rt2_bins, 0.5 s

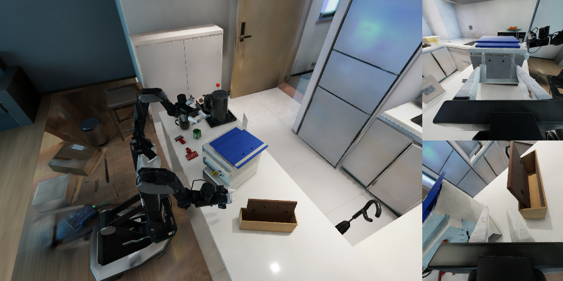R 373 -408 199, 95 -3 -31, -21 -79 -57, 36. L 393 110 283, 40 -92 5, -92 -40 0, 76. Camera 87 -825 1055, 27 66 -70, 93 -38 0

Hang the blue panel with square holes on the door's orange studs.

0 137 144 151 196 115 152 165 128 128 128 128 128 128 168
